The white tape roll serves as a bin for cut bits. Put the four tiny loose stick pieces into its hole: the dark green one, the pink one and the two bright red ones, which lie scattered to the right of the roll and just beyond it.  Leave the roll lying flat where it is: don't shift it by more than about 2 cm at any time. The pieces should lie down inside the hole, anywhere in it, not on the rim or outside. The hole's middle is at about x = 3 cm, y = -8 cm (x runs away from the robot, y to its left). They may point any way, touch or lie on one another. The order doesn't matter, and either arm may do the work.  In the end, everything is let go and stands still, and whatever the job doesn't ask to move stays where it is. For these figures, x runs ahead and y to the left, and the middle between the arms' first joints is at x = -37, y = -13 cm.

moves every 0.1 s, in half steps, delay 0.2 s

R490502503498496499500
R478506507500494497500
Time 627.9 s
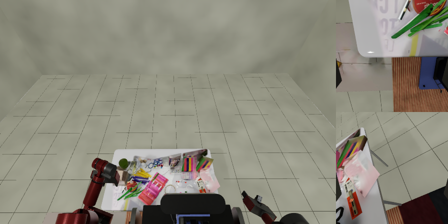C546 R619783341499561579587540470078e609738217 L399784359502600501600498497078e391748302

R456510513499486494500
R437514517496480492500e522516521
R418518526496472488500e530524534
R406522529496468485500
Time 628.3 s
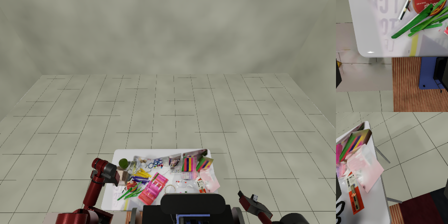C546 R612785342495562578590537477078e610740220 L399784359502600501600498497078e391748302

R394522533494464484500
R383524537493462483500e524544581
R375526542493458483500e526544599
R374526543495456482500
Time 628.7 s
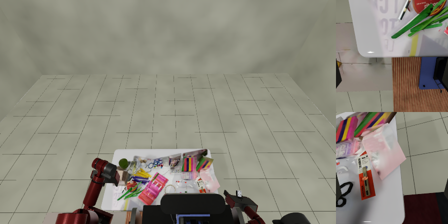C546 R591791348483567572597526498078e613746230 L399784359502600501600498497078e391748302

R373524545497458480500
R370524543494458481500e495528636
R372522542494458484500e497516643
R385522546497460480500
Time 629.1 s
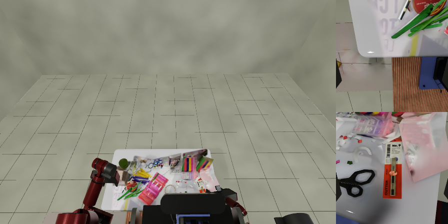C546 R564798356472575560595514528078e614754253 L399784359502600501600498497078e391748302

R391518540497464483500
R396514537496466488500e465482619
R413514529495472489500e476476610
R435510530498476489500
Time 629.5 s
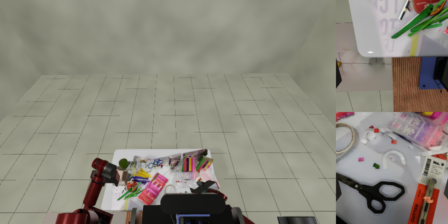C546 R536804363465582545582504557078e607754281 L399784359502600501600498497078e391748302

R452504520500484493500
R466502513501490496500
R484502506e503486534
R496498502e512490525
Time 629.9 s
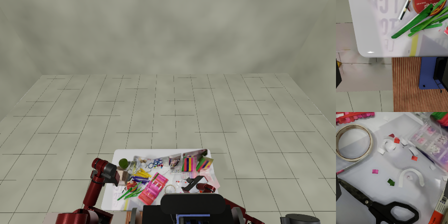C546 R526806367464584540575500566078e603751294 L399784359502600501600498497078e391748302

R505500503
hold
hold
R500508500498506499460
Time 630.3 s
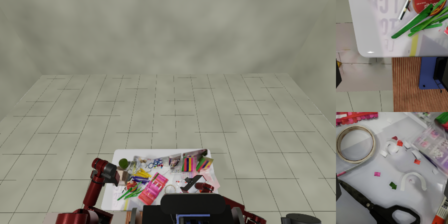C546 R525806368464585540574500567078e603749298 L399784359502600501600498497078e391748302

R502518501498510499460
R500534500500520500462e486500495
R503546500498532499481e475502487
R503558500497540498492
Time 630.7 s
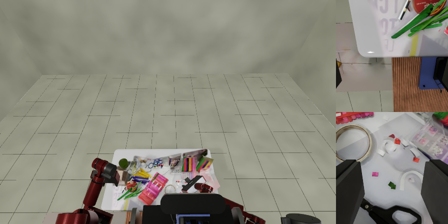C546 R525810368468585542580500560031e600749296 L399784359502600501600498497078e391748302

R500564497497546500500
R499564494498544499500
R499564494497542498500
R497556498497530500500
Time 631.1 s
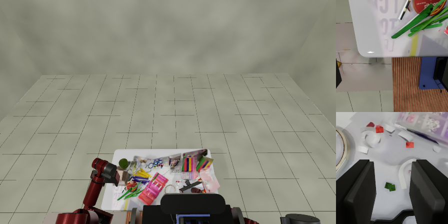C546 R527823369485586549596500530025e590748293 L399784359502600501600498497078e391748302

R496548499498520499500
R500536500498510499500
R494518501
R500510500
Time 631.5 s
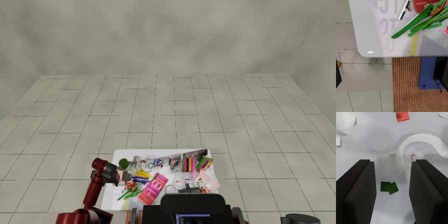C546 R527834368493587549599500513024e579744293 L399784359502600501600498497078e391748302

hold
hold
hold
R498504499
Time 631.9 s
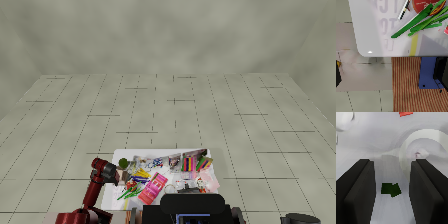C546 R527835369493587549599500513024e576743293 L399784359502600501600498497078e391748302

R498510499
R500506500
hold
hold
hold
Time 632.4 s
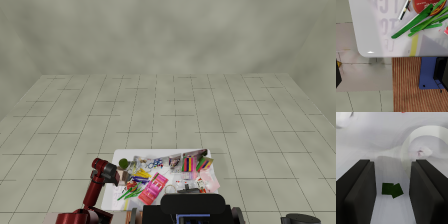C546 R527836368493587549599500513024e575742293 L399784359502600501600498497078e391748302

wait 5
R500502500
hold
hold
hold
R500502500
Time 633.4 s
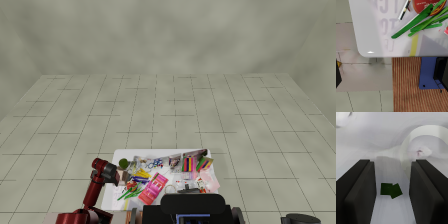C546 R527837368493587549599500513024e575742293 L399784359502600501600498497078e391748302

hold
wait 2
R500502500
hold
hold
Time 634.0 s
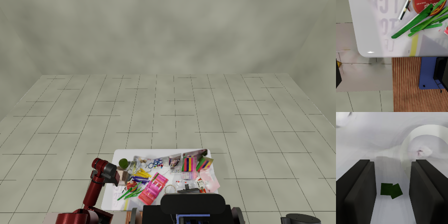C546 R527837368493587549599500513024e575742293 L399784359502600501600498497078e391748302

hold
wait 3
R500500500500502500488
R500500500500502500488
hold
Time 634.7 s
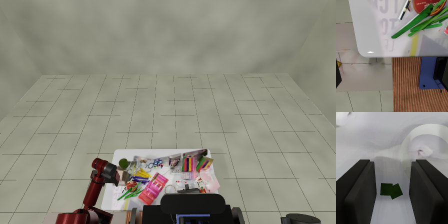C546 R527837368494587549599500512017e574741293 L399784359502600501600498497078e391748302

hold
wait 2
R500498500503500500500
R500496500507500500500
R501492498509500501500
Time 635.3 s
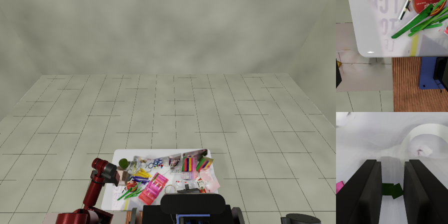C546 R527837369494586550599500512015e575742292 L399784359502600501600498497078e391748302

R501488498512498501500
R498486499512498501500
R497484498510498502500
R491486499509496501500
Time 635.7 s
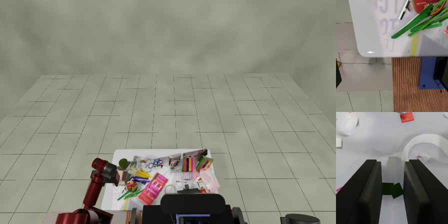C546 R526834369493583556599500513015e578744291 L399784359502600501600498497078e391748302

R490490500507496500500
R493494500
hold
hold
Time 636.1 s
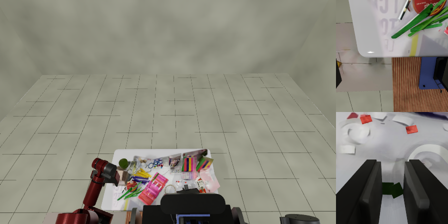C546 R525832369491579560599500515015e581746290 L399784359502600501600498497078e391748302

hold
R489496502502494501500
R479496502504488501500
R467496501507480500500
R457498502509476501500
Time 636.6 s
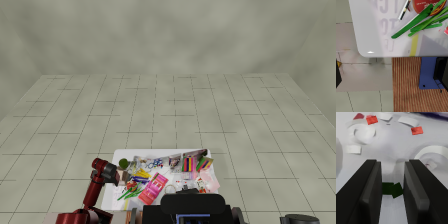C546 R523832369488578561598500519015e581746290 L399784359502600501600498497078e391748302

R455498505509474501500
R453498504508472503500
R458498504508474503500
R462500505508478503500
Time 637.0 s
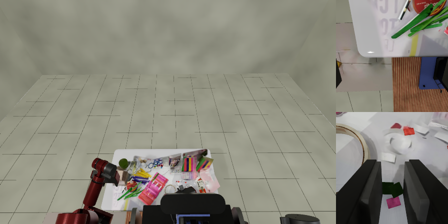C546 R514831369475575562593500537015e579745291 L399784359502600501600498497078e391748302

R468500504506482502500
R476500503506484499500
R480500503504488501500
R485500504504490501500
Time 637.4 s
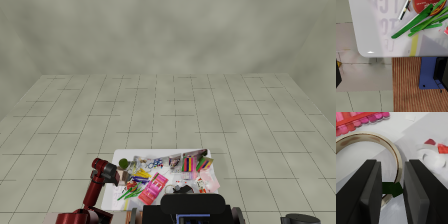C546 R505832369463571560586501552015e576742293 L399784359502600501600498497078e391748302

R490500503504492498500
R495502504
R496500502502498501505
R499500502503498500505e505502506
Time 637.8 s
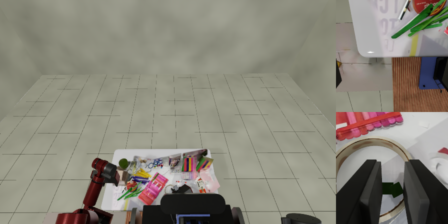C546 R503832370460570559583501556015e573741294 L399784359502600501600498497078e391748302

hold
hold
hold
hold
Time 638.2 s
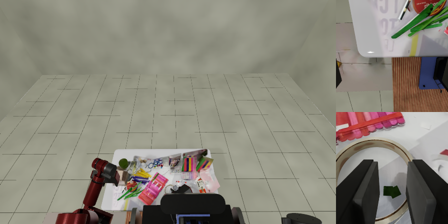C546 R502832370460569560583500556020e573741294 L399784359502600501600498497078e391748302

hold
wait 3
R506496499497498498500
R511492498493498495500
R519494491487502498500
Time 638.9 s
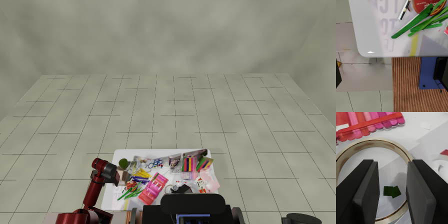C546 R503831371460570559582498558020e574741294 L399784359502600501600498497078e391748302

R527494492482500495500e546524501
R540502492476498488500e543518508
R545506488474494484500e535510517
R538512488478494487500
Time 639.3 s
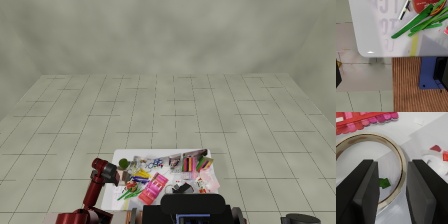C546 R507831369463576554581499558020e578743294 L399784359502600501600498497078e391748302

R531516495482496490500
R517518500490498493500
R503516502
R500508500
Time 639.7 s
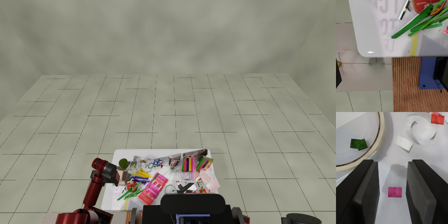C546 R515834367469586540579500561020e582744297 L399784359502600501600498497078e391748302

hold
hold
hold
hold
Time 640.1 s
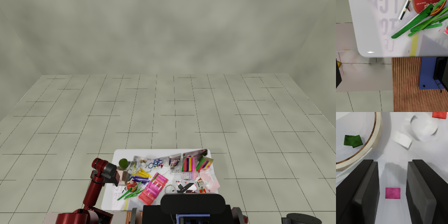C546 R515836367469586540579500561020e580742297 L399784359502600501600498497078e391748302

R500504500
R501508498
R498504499
R500502500
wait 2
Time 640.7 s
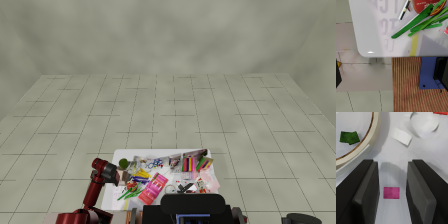C546 R515837367469586540579500561020e579742297 L399784359502600501600498497078e391748302

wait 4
R500502500
R500504500
hold
hold
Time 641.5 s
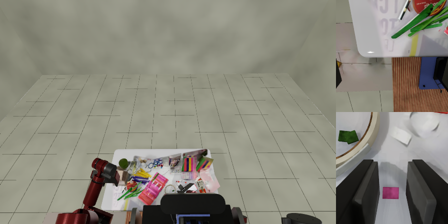C546 R515837367469586540579500561020e578742297 L399784359502600501600498497078e391748302

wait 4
R500498500
hold
hold
hold
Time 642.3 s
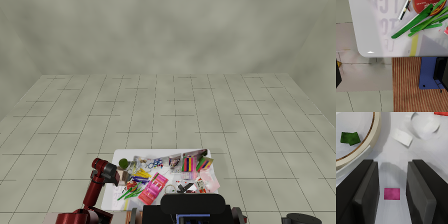C546 R515837368469586540579500561020e578742297 L399784359502600501600498497078e391748302

hold
R500502500
hold
hold
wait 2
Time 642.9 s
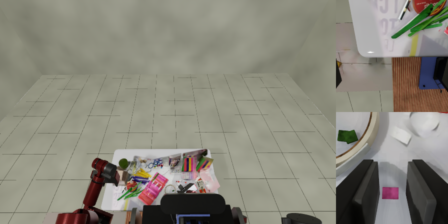C546 R515837367469586540579500561020e578742297 L399784359502600501600498497078e391748302

hold
hold
R500500500500500500490
R500500500500500500490
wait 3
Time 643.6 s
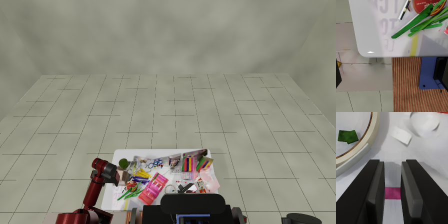C546 R515837367469586540579500561011e578742297 L399784359502600501600498497078e391748302

hold
R500498500502500501500
R500496500505500503500
R503492500508500506500
R501488498508500506500
R502486497508500506500
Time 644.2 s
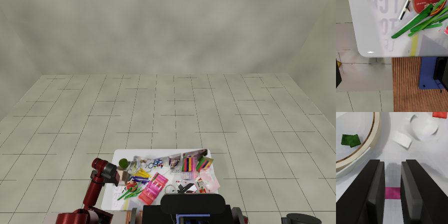C546 R515836368468585542579500561011e581743296 L399784359502600501600498497078e391748302

R497482498509500509500
R495486497507500507500
R491490496507500505500
R492494497
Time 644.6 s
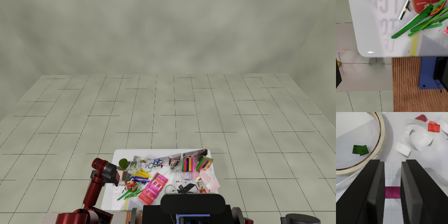C546 R514833367463580547579500561011e587747294 L399784359502600501600498497078e391748302

hold
hold
hold
R487498498502498501500
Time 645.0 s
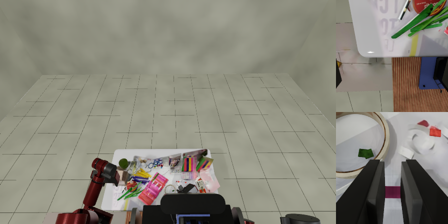C546 R513832367462579549579500561011e587747293 L399784359502600501600498497078e391748302

R475496497503494502500
R456496493504492505500
R443496494505490506500
R450496494507490505500
R462498495505494503500
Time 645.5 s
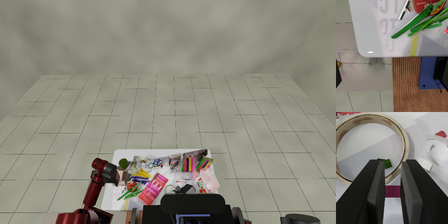C546 R506831366458576549576501565011e583746293 L399784359502600501600498497078e391748302

R472500495503496502500
R475498497503494500500
R484500498
R490498500
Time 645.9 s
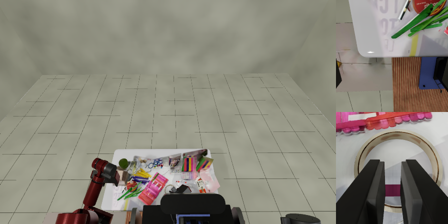C546 R499831365454574549573501568011e575742292 L399784359502600501600498497078e391748302

R494500501502498501500e506500509
R494500501e511502512
R502504501503498500508
R500502500503498500508
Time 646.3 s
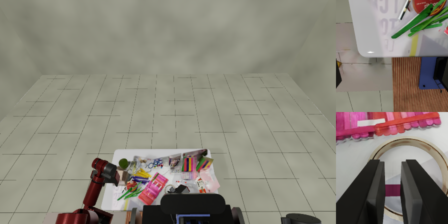C546 R496831365453573549572501569011e572740293 L399784359502600501600498497078e391748302

Re497498498
Re492498494
hold
hold
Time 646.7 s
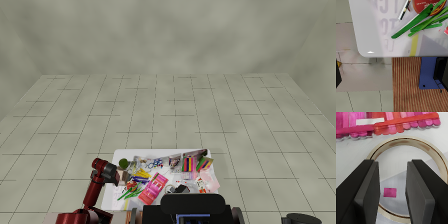C546 R497831365452573549572500570019e573740295 L399784359502600501600498497078e391748302

hold
hold
hold
hold
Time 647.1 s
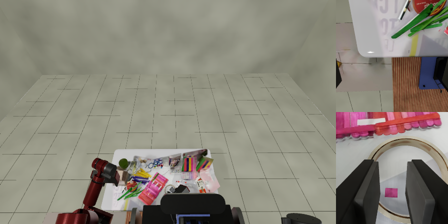C546 R496831365452573549572500570019e573740295 L399784359502600501600498497078e391748302

hold
R508498506500502500500
R515494510502506501500
R536494525502514504500
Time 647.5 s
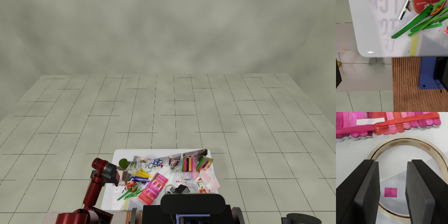C546 R497831365453573549572500570019e574741295 L399784359502600501600498497078e391748302

R558498539501520506500
R580500554505524506500
R588500559508526506500
R589508561508524503500
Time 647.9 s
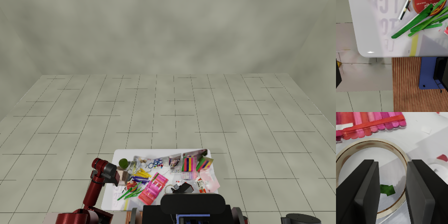C546 R506830372456570556579500561019e581744296 L399784359502600501600498497078e391748302

R583512556508522503500
R564516545507516500500
R546520532506512499500
R522514518
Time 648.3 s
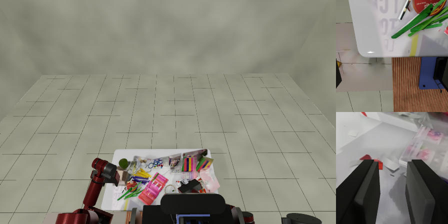C546 R523832383465565567589501546019e588745299 L399784359502600501600498497078e391748302

R504508508
R500504503
hold
hold
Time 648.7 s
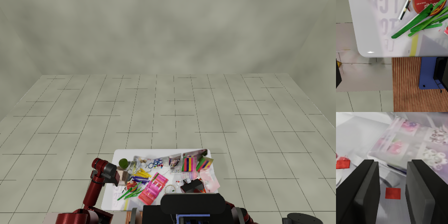C546 R527835386468564569591501542019e584743301 L399784359502600501600498497078e391748302

hold
R500502500
R500506500
R500504503
hold
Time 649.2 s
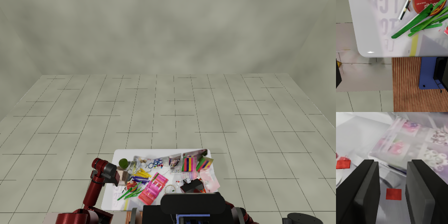C546 R527835386467564569591501542019e583743301 L399784359502600501600498497078e391748302

hold
hold
hold
hold
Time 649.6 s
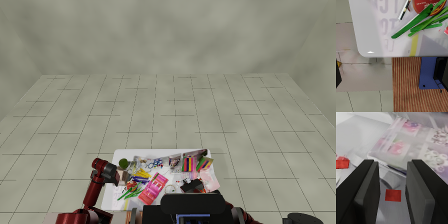C546 R527835386467564569590500543019e582743301 L399784359502600501600498497078e391748302

hold
hold
R500502500
hold
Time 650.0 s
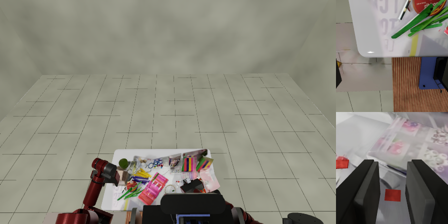C546 R527835386468564569591500542019e582743301 L399784359502600501600498497078e391748302

hold
hold
R500502500
R500504500
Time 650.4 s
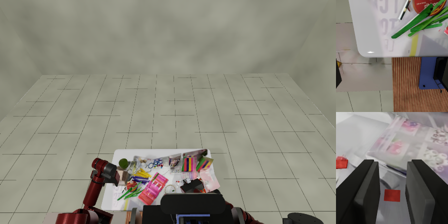C546 R527836387468564569591500542019e582743301 L399784359502600501600498497078e391748302

hold
hold
hold
hold
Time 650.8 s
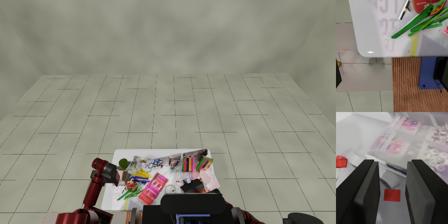C546 R527836387468564569590500543019e582743301 L399784359502600501600498497078e391748302

hold
hold
hold
hold
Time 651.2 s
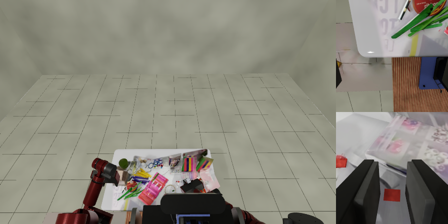C546 R527836387468564569591500542019e582743301 L399784359502600501600498497078e391748302

R500498500
hold
hold
hold
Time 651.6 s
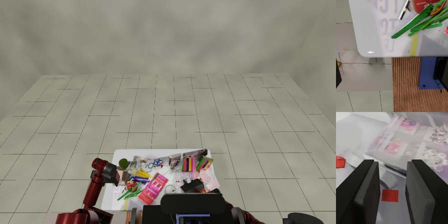C546 R527836387468564570591500542019e582743301 L399784359502600501600498497078e391748302

hold
R500502500
hold
hold
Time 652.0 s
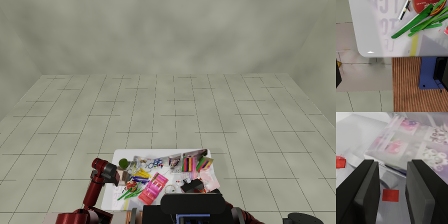C546 R527836387468564569591500542019e582743301 L399784359502600501600498497078e391748302

hold
hold
hold
hold
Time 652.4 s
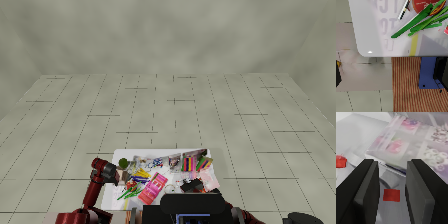C546 R527836387468564569591500542019e582743301 L399784359502600501600498497078e391748302

hold
hold
hold
R500500500500500500491
